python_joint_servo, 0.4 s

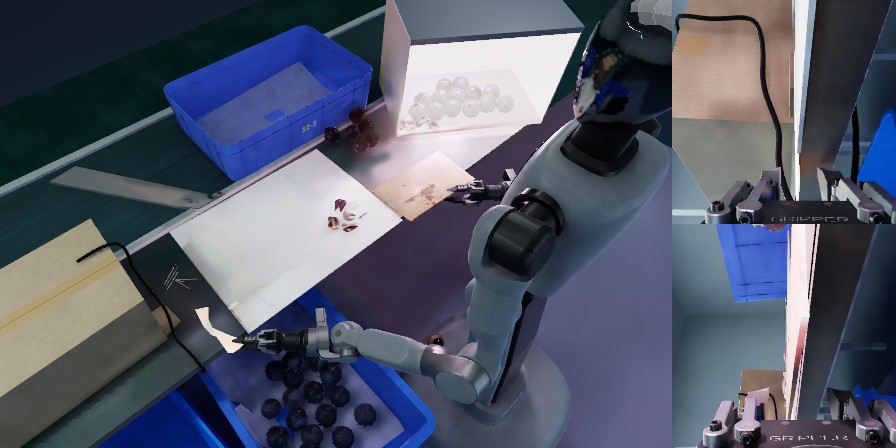R joints -41 32 -73 73 138 0 -71, 344 -213 5, 67 74 -1, -1 0 -100, 46. L joints 82 -75 -40 -70 52 28 -35, 426 604 0, 69 73 0, 0 0 -100, 30. Camera -121 785 1198, 43 -43 -80, -71 -71 0
right.servo_j([-0.722, 0.559, -1.274, 1.272, 2.415, 0.006, -1.233])
right.gripper.move(0.046)
left.servo_j([1.431, -1.306, -0.702, -1.214, 0.909, 0.492, -0.611])
left.gripper.move(0.030)

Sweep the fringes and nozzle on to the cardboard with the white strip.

right.servo_j([-0.741, 0.569, -1.209, 1.261, 2.393, -0.017, -1.204])
right.gripper.move(0.045)
left.servo_j([1.430, -1.307, -0.703, -1.214, 0.910, 0.491, -0.611])
